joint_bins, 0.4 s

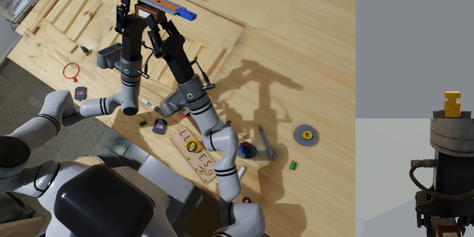R joints 42 117 -110 -82 1 -28 258, 415 113 444, 38 74 56, -84 2 54, 30. L joints -28 -105 129 83 -62 77 -44, 426 174 461, 54 -3 84, -84 2 54, 44. Camera 228 -95 763, 11 19 -97, 54 -84 -10

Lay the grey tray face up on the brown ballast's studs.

128 128 128 128 128 128 128 0 130 127 129 132 127 127 130 0
